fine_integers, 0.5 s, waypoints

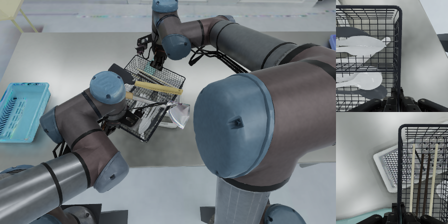R 611 3 110, 5 8 -100, -85 53 0, 6. L 345 167 104, 11 16 -98, -85 53 -1, 5. Camera 67 -4 764, 44 -3 -90, -4 -100 2
61121,320,10985,-14860,26689,730,637,34482,16727,10441,-14387,25898,1341,510

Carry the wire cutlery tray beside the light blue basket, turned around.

61262,4709,11136,-16030,26035,787,2,33332,18990,10215,-15492,25245,1558,0
